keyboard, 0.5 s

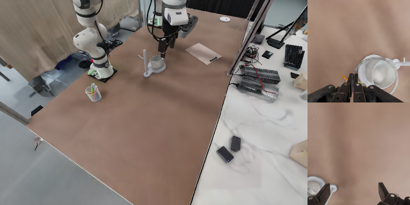R 58 415 609, -6 100 4, -52 0 -85, 88. L 159 632 1157, -10 87 -47, -75 -38 -54, 5. Camera 868, -2 81 59, 100 2 0

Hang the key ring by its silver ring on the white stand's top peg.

L> a57 r13 s17 k4 q6 x5
